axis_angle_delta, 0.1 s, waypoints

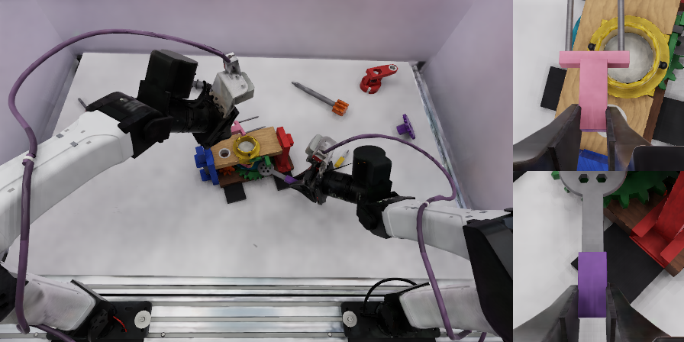R 301 -114 61, 45 81 -39, 88 -48 1, 15. L 363 50 186, 45 -64 -62, -85 -51 -9, 15. Camera -2 3 704, 46 -3 -89, 0 -100 3

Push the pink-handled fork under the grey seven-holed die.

right position: 0.0 -0.1 0.0; rotation: 0.23 0.89 -0.40 0.6; gripper: 0.0
left position: -4.8 2.1 0.3; rotation: -0.24 -0.26 0.94 19.1; gripper: 0.0
